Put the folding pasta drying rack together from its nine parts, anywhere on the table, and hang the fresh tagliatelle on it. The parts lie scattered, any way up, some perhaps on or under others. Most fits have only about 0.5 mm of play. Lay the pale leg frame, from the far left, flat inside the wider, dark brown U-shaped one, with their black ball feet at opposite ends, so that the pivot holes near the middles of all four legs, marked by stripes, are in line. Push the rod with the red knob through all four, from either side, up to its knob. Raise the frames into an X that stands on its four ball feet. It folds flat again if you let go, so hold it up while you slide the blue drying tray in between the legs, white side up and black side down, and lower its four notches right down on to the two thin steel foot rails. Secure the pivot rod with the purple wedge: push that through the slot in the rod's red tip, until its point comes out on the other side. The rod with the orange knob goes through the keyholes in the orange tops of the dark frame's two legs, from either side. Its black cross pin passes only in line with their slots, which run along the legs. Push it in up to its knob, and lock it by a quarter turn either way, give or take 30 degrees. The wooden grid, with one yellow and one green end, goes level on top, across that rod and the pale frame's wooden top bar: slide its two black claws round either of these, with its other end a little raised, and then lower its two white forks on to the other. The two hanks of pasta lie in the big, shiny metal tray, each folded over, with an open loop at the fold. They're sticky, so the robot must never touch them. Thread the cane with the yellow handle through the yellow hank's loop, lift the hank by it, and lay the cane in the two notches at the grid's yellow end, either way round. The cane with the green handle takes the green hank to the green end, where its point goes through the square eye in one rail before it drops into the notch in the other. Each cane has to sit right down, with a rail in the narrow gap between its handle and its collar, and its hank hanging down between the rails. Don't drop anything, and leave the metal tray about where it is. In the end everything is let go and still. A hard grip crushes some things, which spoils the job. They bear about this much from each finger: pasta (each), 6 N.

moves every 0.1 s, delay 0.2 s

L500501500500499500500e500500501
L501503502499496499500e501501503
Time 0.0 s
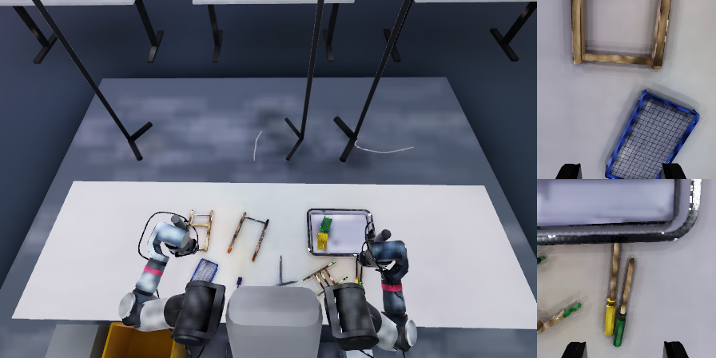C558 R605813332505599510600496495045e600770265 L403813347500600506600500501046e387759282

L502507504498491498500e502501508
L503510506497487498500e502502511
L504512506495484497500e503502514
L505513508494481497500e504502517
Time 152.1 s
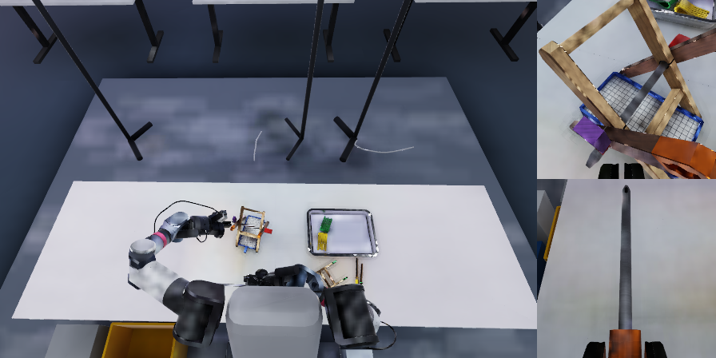C558 R472822310424564504505500600022e578784275 L450815380578557526532501405000e389736315

hold
R508502507502503500490e506498497
R531507526506509498490e522491491
R561511548513516496490e540481485
R585506559520518494490e552470480
R596495555524515492490e556460478
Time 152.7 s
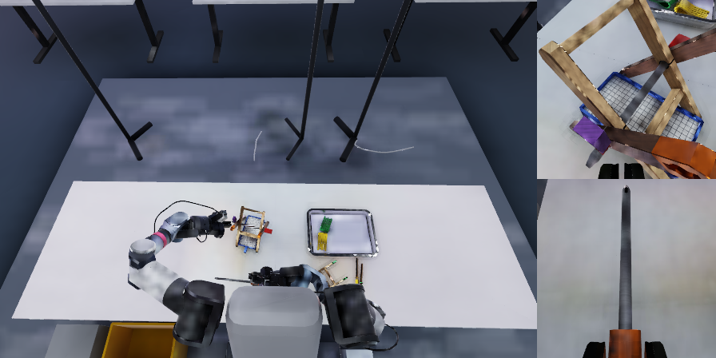C558 R481823317425565515514493599022e584781273 L450815380578557526532501405000e389736315

R592481545526510491490e553453481
R575472531524503491490e545452486
R552471518519498493490e533458492
R528479509512497496490e519473496
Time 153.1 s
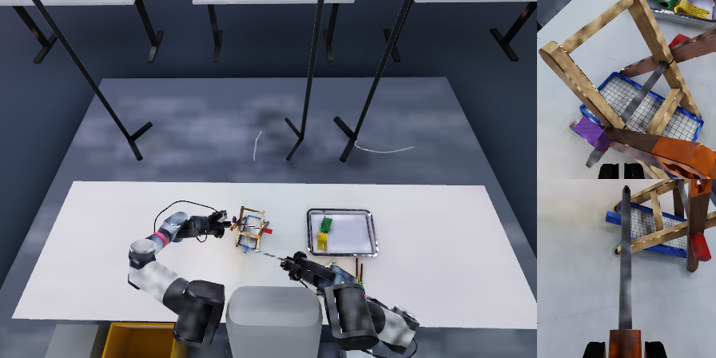C558 R518819338438560550529458586022e604766265 L450815380578557526532501405000e389736315

R510492502505499498490e507489498
R502498500
hold
hold
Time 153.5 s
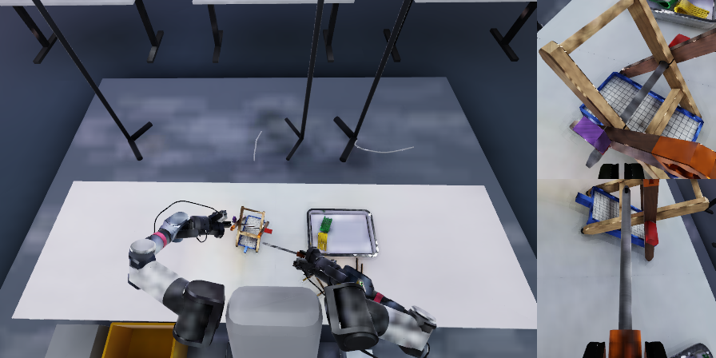C558 R529812341440556558524444579022e612755263 L450815380578557526532501405000e389736315

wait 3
R502495508503499500490e502498504
R507487522509498499490e504495510
R509486526511498498490e505495512
R505492514506499498490e502497506
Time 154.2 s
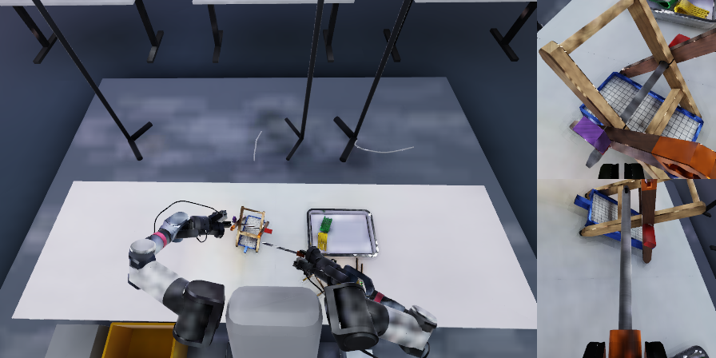C558 R529811343439554559524442578022e613755264 L450815380578557526532501405000e389736315

R502498504
hold
hold
hold
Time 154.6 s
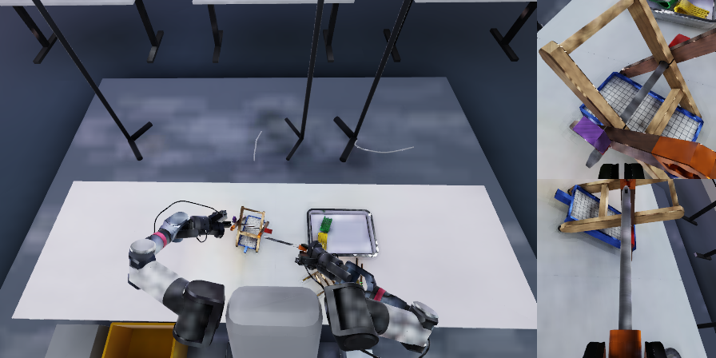C558 R531808348440551561521436574022e614754266 L450815380578557526532501405000e389736315

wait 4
R497501502
R493501504500499500490
R490500503
R490501502
R490501502
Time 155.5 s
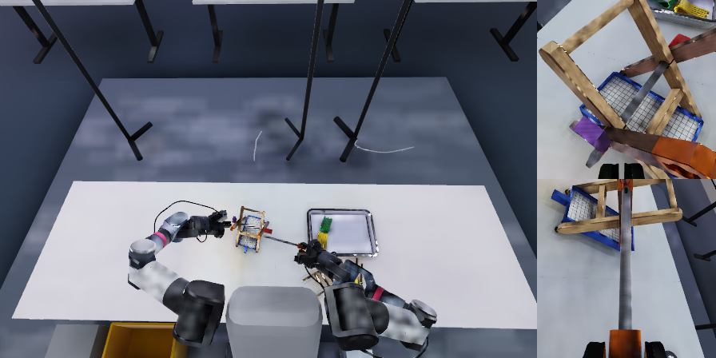C558 R530808349439551561521435573022e613755268 L450815380578557526532501405000e389736315

R490500502
R490500502
R490500502
R490500502
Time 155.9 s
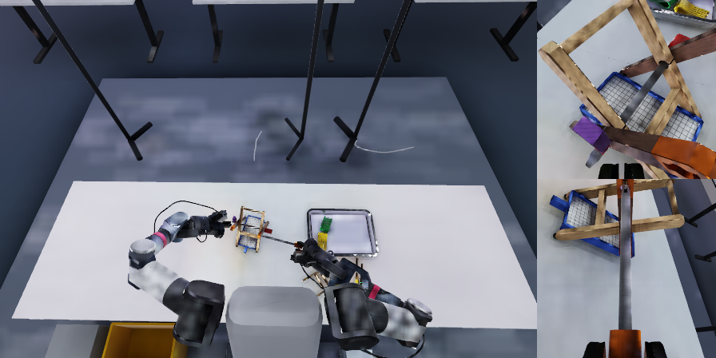C558 R526808351439551561521436574022e611758270 L450815380578557526532501405000e389736315

R490500502
R490500501
R490500501
R489501502
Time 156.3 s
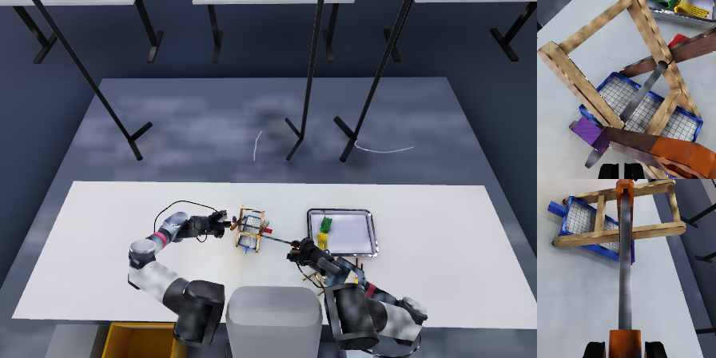C558 R522808352439551561521436574022e609761271 L450815380578557526532501405000e389736315

R489500502
R490500502
R490500502
R490501502
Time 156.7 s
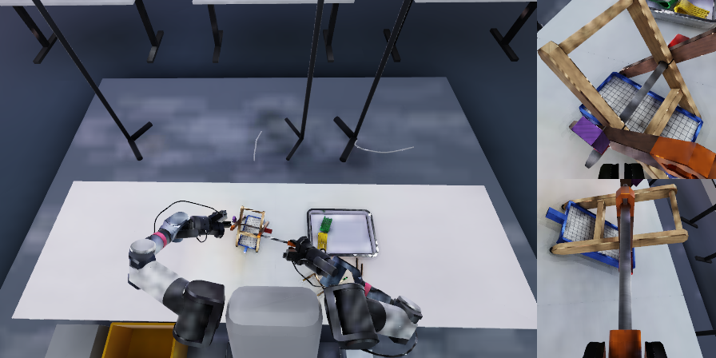C558 R518808353439551561521436574022e606765272 L450815380578557526532501405000e389736315

R490501501
R490500501
R489500502
R489500502
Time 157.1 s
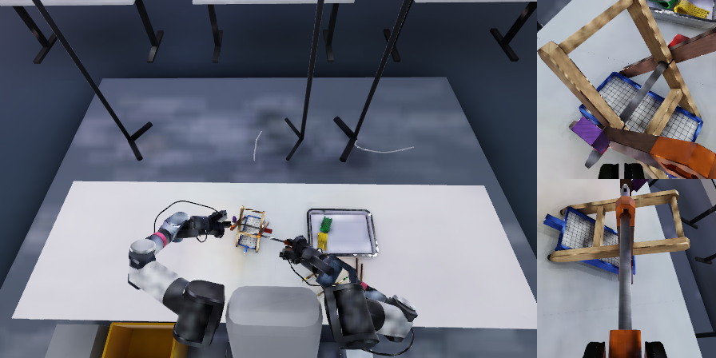C558 R515808354439551561521436574022e603768274 L450815380578557526532501405000e389736315

R490500502
R490500502
R490501502
R490501502
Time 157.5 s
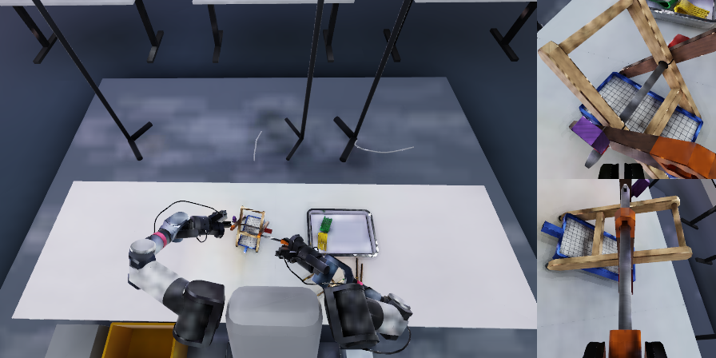C558 R511808355439551561521436574022e600770275 L450815380578557526532501405000e389736315

R490500501
R490500501
R489500502
R489500502
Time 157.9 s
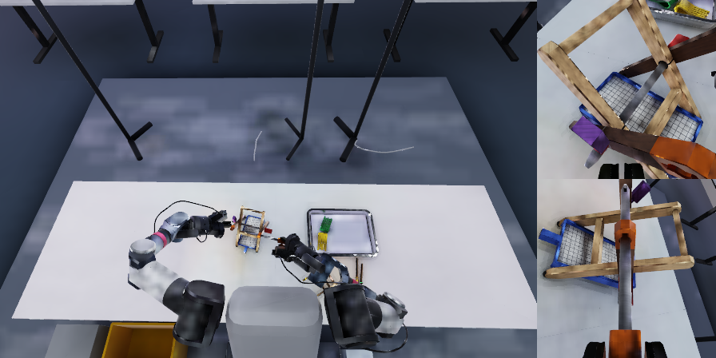C558 R507808356439551561521436574022e597773277 L450815380578557526532501405000e389736315

R490500502
R490501502
R490501502
R490500501
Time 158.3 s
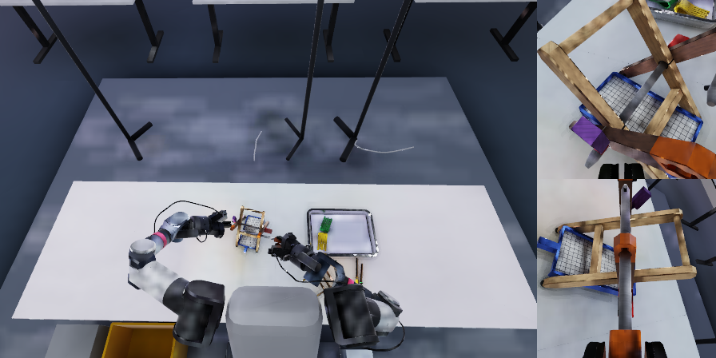C558 R503808357439551561521436574022e594775279 L450815380578557526532501405000e389736315

R490500501
R489500502
R489500502
R490500502
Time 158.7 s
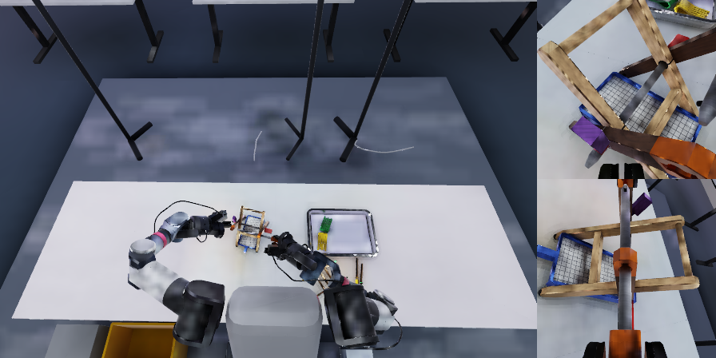C558 R499808358439551561521436574022e590777280 L450815380578557526532501405000e389736315

R490501502
R490500502
R490500501
R493500500
